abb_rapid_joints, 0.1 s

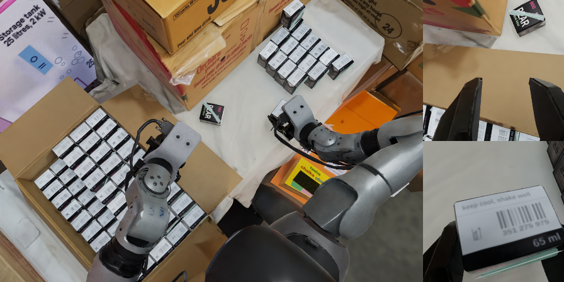R joints 35 -81 25 -27 71 -30 -27, 167 -304 51, 76 -18 -62, -23 -97 1, 45. L joints -104 35 -56 -9 -63 72 -18, 291 -68 207, 27 -57 -78, -96 -7 -28, 33. Camera 155 -19 854, 12 -15 -98, -78 -63 0
T_ROB_R: MoveAbsJ [34.6,-81.3,24.8,-26.5,71.4,-30.2,-27.3], vmax, fine, tool0;
T_ROB_R: g_MoveTo 44.8;
T_ROB_L: MoveAbsJ [-104.0,34.8,-56.3,-8.6,-63.1,72.3,-18.3], vmax, fine, tool0;
T_ROB_L: g_MoveTo 33.2;

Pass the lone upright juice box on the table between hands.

T_ROB_R: MoveAbsJ [30.8,-77.4,27.2,-23.9,69.5,-27.8,-27.0], vmax, fine, tool0;
T_ROB_R: g_MoveTo 34.6;
T_ROB_L: MoveAbsJ [-104.6,34.4,-55.7,-8.5,-63.1,72.6,-17.5], vmax, fine, tool0;
T_ROB_L: g_MoveTo 32.6;
